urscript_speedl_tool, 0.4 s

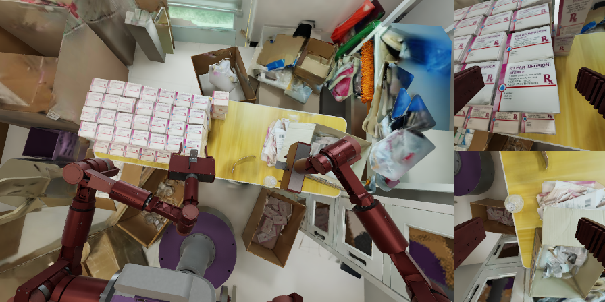R 228 764 29, 0 100 -1, 27 1 96, 92. L -135 783 117, -9 65 75, 97 23 -8, 91. Camera 1022, 0 99 13, 100 0 0

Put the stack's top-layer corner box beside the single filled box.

speedl(in_tool([0.000, 0.000, 0.000, 0.00, 0.00, 0.00]), a=5) # right
rq_move(1) # right
speedl(in_tool([-0.031, 0.016, 0.028, 0.08, 0.00, 0.07]), a=5) # left
rq_move(0) # left
